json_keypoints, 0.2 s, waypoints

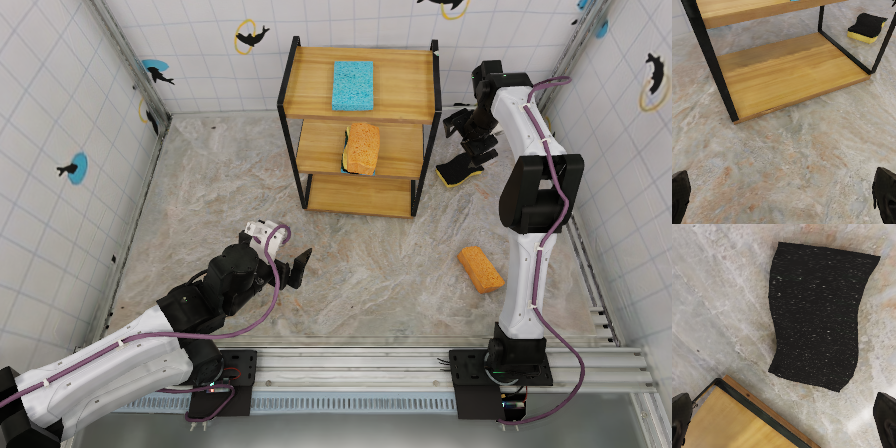R 511 -285 103, 22 9 -97, -84 -50 -23, 95. L 218 128 169, 78 -45 -44, -50 -87 0, 96. Camera -121 2 845, 49 4 -87, 0 -100 -4
{"right": {"points": [484.5, -295.6, 219.5, 559.0, -256.5, 116.4, 462.6, -313.6, 89.5]}, "left": {"points": [124.2, 181.2, 220.9, 189.4, 77.4, 168.5, 246.8, 178.0, 168.6]}}

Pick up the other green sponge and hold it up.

{"right": {"points": [487.0, -289.6, 197.9, 551.6, -260.1, 85.2, 449.2, -312.5, 72.2]}, "left": {"points": [124.3, 181.2, 220.9, 189.4, 77.5, 168.4, 246.7, 178.1, 168.6]}}
